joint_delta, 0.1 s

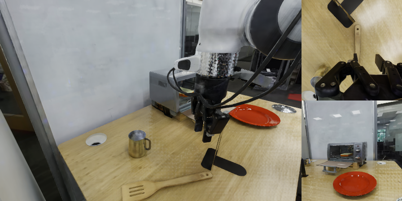R joints 8 1 19 -130 0 132 -34, 464 242 193, 0 0 -100, -87 50 0, 45. Camera 299 564 444, 70 -58 -41, -64 -77 -1

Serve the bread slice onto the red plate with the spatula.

R501525500524491495478500
